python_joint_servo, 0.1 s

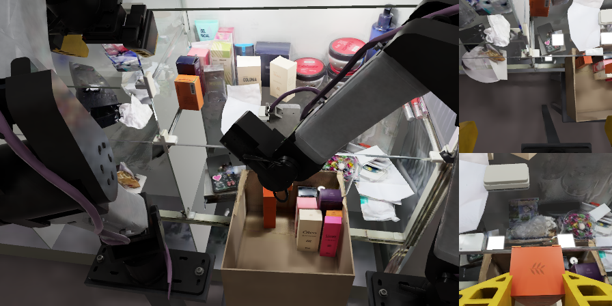R joints 64 101 42 0 49 49, 262 20 44, 83 -3 -56, -2 -100 3, 31. L joints 22 64 90 -90 9 18, 197 278 305, 47 1 -88, 2 -100 0, 94. Camera -243 5 552, 68 18 -71, 16 -98 -8
right.servo_j([1.115, 1.756, 0.726, -0.001, 0.861, 0.860])
right.gripper.move(0.031)
left.servo_j([0.379, 1.110, 1.568, -1.567, 0.163, 0.320])
left.gripper.move(0.094)

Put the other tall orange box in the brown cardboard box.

right.servo_j([1.130, 1.829, 0.710, 0.122, 0.838, 0.834])
right.gripper.move(0.024)
